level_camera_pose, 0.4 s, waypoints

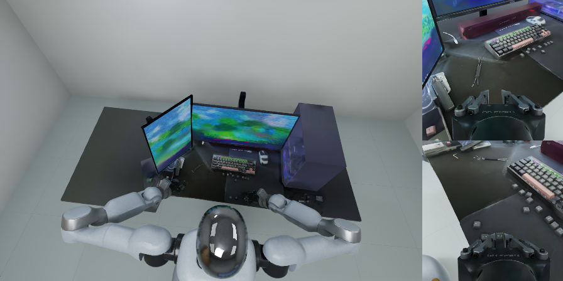R 235 1390 500, -55 71 44, 62 0 78, 16. L -126 1306 551, 51 64 57, 75 -1 -66, 25. Camera 1426, 2 83 55, 100 -3 0
R559847375445571544562500578016 L469826388551564557575499434025

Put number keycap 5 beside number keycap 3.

R561851371446571545565500576000 L469827388551564557575499434026
